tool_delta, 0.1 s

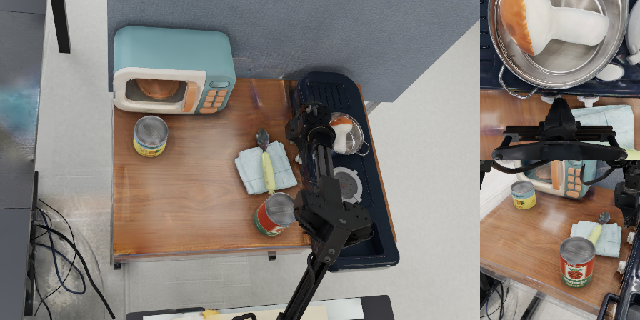R 335 848 454, 11 98 15, 9 14 -99, 0. Camera 892, 22 89 41, 97 -24 0

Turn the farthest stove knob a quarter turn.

R497493477497497498536
